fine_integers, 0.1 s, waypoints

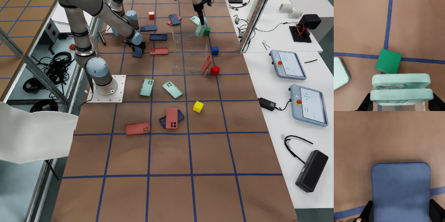R 190 5 7, 0 0 -100, -97 23 0, 73. L 713 206 131, 33 3 -94, 9 -100 1, 75. Camera 431 -1136 1006, -1 50 -87, 100 -1 -1
19022,501,701,19445,-24647,-18,7329,71307,20560,13110,-30828,-1395,-5325,7455

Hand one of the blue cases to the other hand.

19114,493,2115,19543,-24713,-51,5021,70681,20547,14180,-30766,-1425,-5342,8840
